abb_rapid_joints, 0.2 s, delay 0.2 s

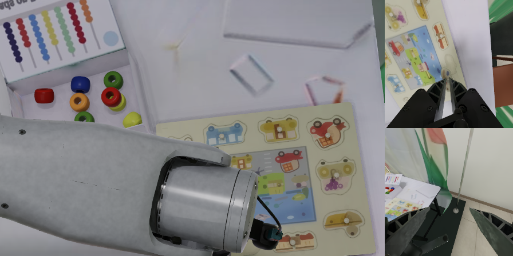R joints 11 34 -11 -120 66 33 31, 354 -396 328, 75 31 -58, 38 -92 0, 78. L joints 3 -58 36 -120 -56 59 -9, 232 71 60, 0 -1 -100, -98 19 0, 6. Camera 154 6 858, 27 13 -95, 4 -99 -12
T_ROB_R: MoveAbsJ [10.9,33.7,-11.4,-119.9,66.4,32.6,31.2], vmax, fine, tool0;
T_ROB_R: g_MoveTo 78.4;
T_ROB_L: MoveAbsJ [3.4,-58.1,35.6,-120.5,-55.9,59.2,-9.3], vmax, fine, tool0;
T_ROB_L: g_MoveTo 6.0;

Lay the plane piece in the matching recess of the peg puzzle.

T_ROB_L: MoveAbsJ [3.6,-62.6,36.9,-119.5,-69.1,59.0,3.0], vmax, fine, tool0;
T_ROB_L: g_MoveTo 0.0;
